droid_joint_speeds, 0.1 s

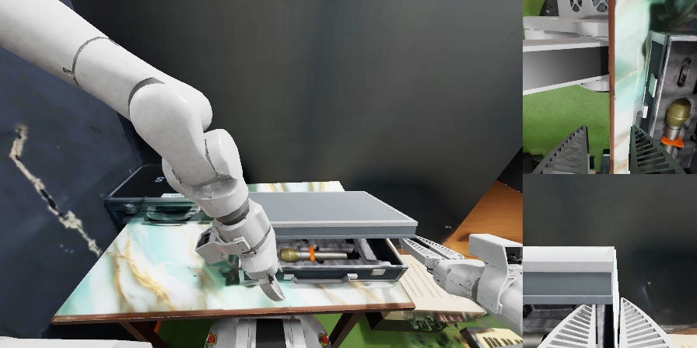R joints -141 -7 44 -157 38 -27 11, 207 -382 170, 90 1 -43, 2 -100 1, 26. L joints -65 37 130 -150 69 -36 -8, 97 -11 164, 0 -35 -94, 100 2 0, 50. Base. Camera -113 26 597, 84 0 -55, 0 -100 0

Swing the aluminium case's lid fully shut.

[-0.09, 0.08, -0.44, 0.39, -0.46, 0.50, 0.15, 0.77, 0.00, 0.00, -0.01, 0.00, -0.01, 0.00, -0.01, 0.58, 0.000, 0.000, 0.00]
